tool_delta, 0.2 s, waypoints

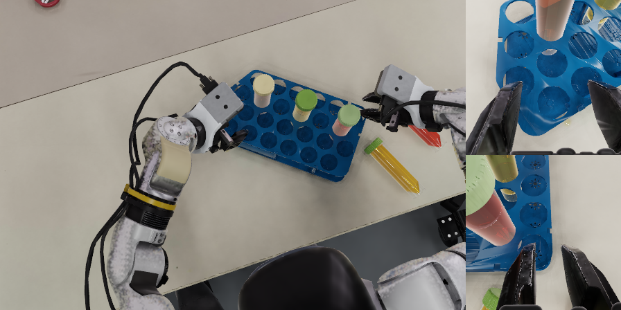R 226 899 304, -69 68 25, 35 2 94, 22. L 0 900 279, 55 73 41, 62 -2 -79, 55. Camera 963, 0 97 24, 100 0 0

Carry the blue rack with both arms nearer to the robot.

R497501509499499501499 L497499511500500500499
